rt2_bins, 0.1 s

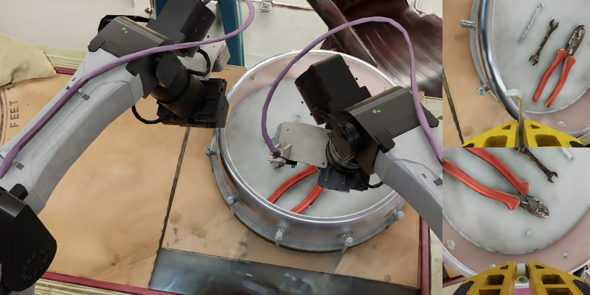R 347 -122 186, 35 -5 -94, 93 -8 35, 10. L 394 72 193, 19 -38 -91, -16 -92 36, 4. Camera -34 -10 888, 48 8 -87, 12 -99 -3

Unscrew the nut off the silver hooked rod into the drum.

0 133 114 126 126 133 112 247 133 116 128 133 115 115 255
